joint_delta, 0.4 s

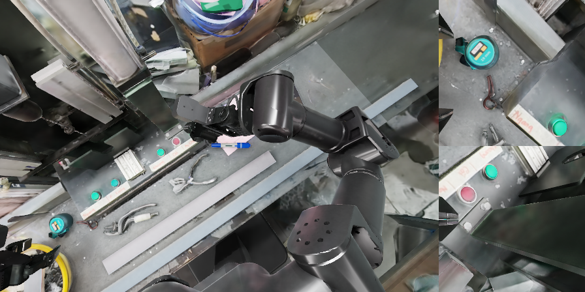R joints -13 -53 10 -136 -72 78 -6, 400 -172 134, 46 45 -76, 71 -70 1, 0. L joints 22 91 18 -130 72 71 -17, 340 352 118, 18 -19 -97, -72 -69 0, 78. Camera 199 -150 759, 16 -11 -98, -55 -83 0

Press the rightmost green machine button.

R509502494505499496500500 L500500500500500500500501
